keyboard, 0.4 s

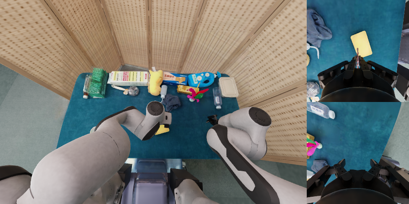R 354 681 90, 0 100 0, 25 0 -97, 85. L 19 764 141, 3 100 -1, -9 -1 -100, 8. Camera 853, 0 93 37, 100 0 0

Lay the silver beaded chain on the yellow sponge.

L> d24 f22 s13 x8
